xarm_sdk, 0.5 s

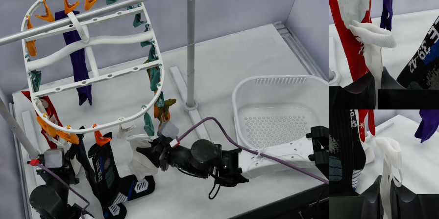R 303 205 219, 69 72 -2, 72 -69 1, 4. L 364 407 205, 96 -29 -2, -29 -96 2, 4. Camera -130 296 1097, 51 -18 -84, -34 -94 0
right.set_servo_cartesian([303.4, 204.6, 219.0, 156.2, -88.5, 69.9])
right.set_gripper_position(43)
left.set_servo_cartesian([363.8, 406.9, 205.3, 124.4, -88.4, 38.7])
left.set_gripper_position(43)

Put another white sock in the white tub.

right.set_servo_cartesian([303.4, 204.6, 216.7, 163.7, -88.3, 62.3])
right.set_gripper_position(0)
left.set_servo_cartesian([363.7, 406.8, 208.0, 129.3, -89.0, 33.8])
left.set_gripper_position(0)
